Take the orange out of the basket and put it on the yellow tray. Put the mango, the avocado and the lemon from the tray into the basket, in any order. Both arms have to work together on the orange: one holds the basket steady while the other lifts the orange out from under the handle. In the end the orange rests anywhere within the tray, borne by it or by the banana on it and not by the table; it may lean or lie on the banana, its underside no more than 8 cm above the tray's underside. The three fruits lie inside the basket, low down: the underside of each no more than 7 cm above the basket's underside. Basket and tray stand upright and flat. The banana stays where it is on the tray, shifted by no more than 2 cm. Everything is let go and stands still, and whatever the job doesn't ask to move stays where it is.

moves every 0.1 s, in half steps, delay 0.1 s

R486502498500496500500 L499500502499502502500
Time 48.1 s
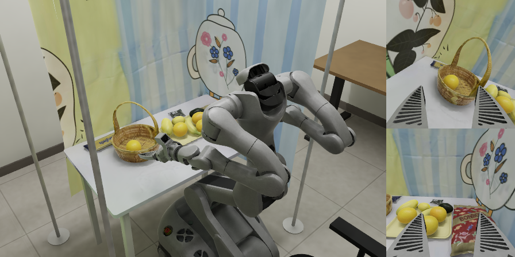C534 R547759689439534572576497565119e637722551 L447763601438537569562469572119e567721489

R471506494500490500500 L497500503499506502500
R435512487501480498500 L498500506499508502500e460506463
R406516483503472497500 L499500510499510502500e450504454
R376518479505462497500 L501500514495516503500
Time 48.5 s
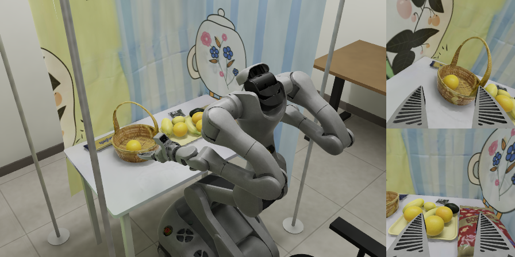C534 R539761687433534566569497572119e638729557 L446763601440537571565470570119e563722486

R359518477505456497500 L499500517493520505500
R352516476505452497500 L499496528495524509500e428522465
R352514479505452497500 L499494536495528512500e415520461
R352512479505454494500 L511484549502520510495
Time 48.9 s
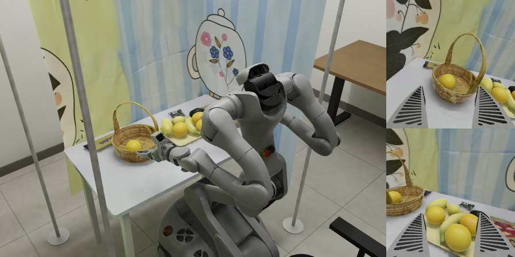C534 R512766681417535543544494589119e636747581 L446763604449537577575477561119e552726480

R354510480505454494500 L522474564510508506495
R355508479505452491500 L519470555510500503490
R358508481505452491500 L516470546509498502490
R358504484505452488495 L516466546509502502490
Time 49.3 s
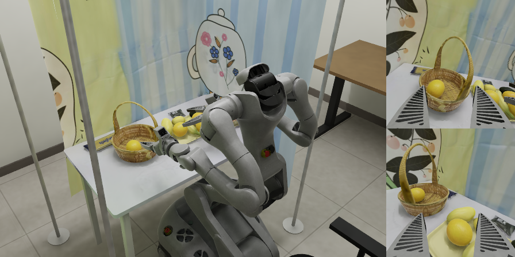C534 R482772673409540513511492599119e623759613 L450759615452532582579476556106e545730480

R357504486506450487495 L515464547509504502490
R359500490507452485500 L512468547507504501490
R357494491507452485500 L512472544506504502490e462528510
R366488491506454487500 L509476536505504504490e464522506
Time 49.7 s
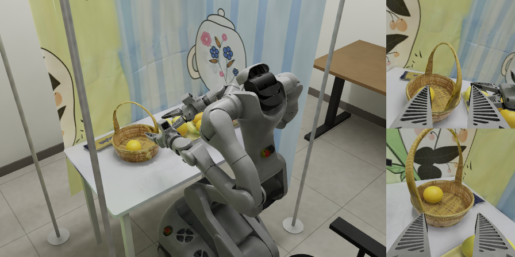C534 R455778664416551480473493596114e598756643 L453753625453527584580473553089e542736483

R372484490508458488500 L510478532505504504490
R393488472509458487500 L506486521503504500490
R411488456509458487500 L502492513500502500490
R441496439508460488500 L503494508500502500490
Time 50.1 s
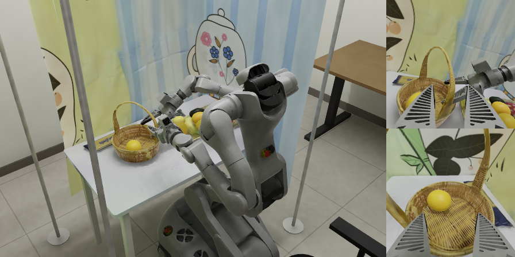C534 R434782657433561458444496583114e569741658 L454749630455525586582473551072e537739484

R461504425506462490500 L502496504502500501493
R476510442504476493500 Le489494491
R477508465501488498500e465468494 Le488494490
R487506484e489484504
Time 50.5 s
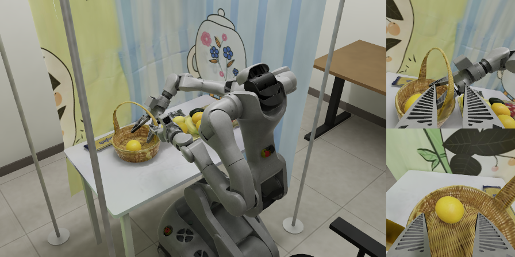C534 R428785644448567446427499569114e551729656 L454749630455524586582473550063e536739484

R492492506
R496492502
R497494500
R499496502
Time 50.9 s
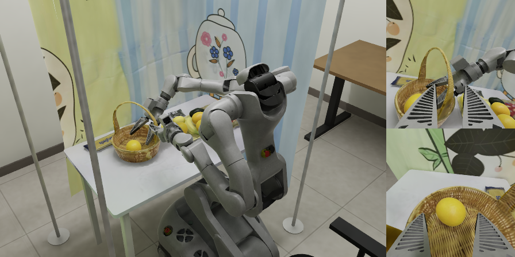C534 R427785643449567446427498568114e550727656 L454749630455524586582473550063e536739484

R499496502
hold
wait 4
R497504497 L498500506
R495510493 L492502512500498500500
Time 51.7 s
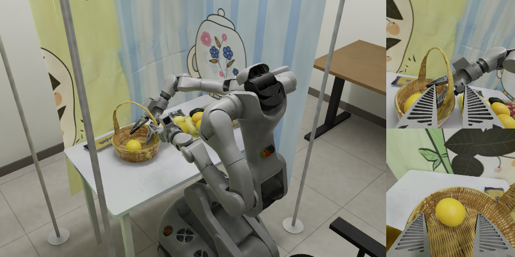C534 R427785643448567446427498568114e549727656 L454749630455524586582473551063e535740484

R488520487 L488500526504490498495
R483528483 L482498537504484498495
R477532478502498501500 L472496542504486501490
R474536475e475492474 L469500545504492501490
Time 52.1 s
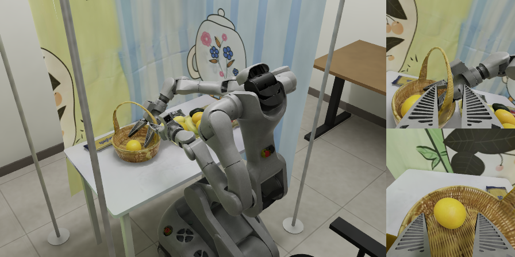C534 R424789641448566446427498568114e547726653 L452749636449523583578471556055e534745490

R478530476e480490477 L476502535502496501490
R481514489e483492480 L483500523500498500490
R489506491502500501495e490500484 L491500511500500500490
R492502494502500501495e496504489 L496500505500500500490e487502500
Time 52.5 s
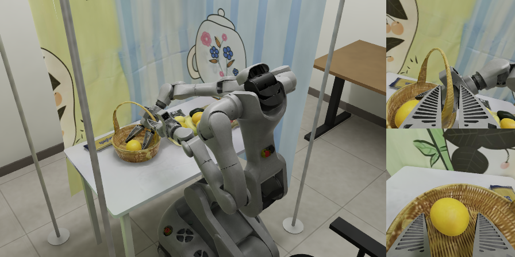C534 R420794638448567447427497568113e542723649 L448750642447522582576470557037e530751497

R502510488498500499490 L500500503500500500490e490500497
R504510493498500499490 L500496503500500503490
R502506494498500499490 L502496501502500501490
R502506494498500499490 L498498499499500502490
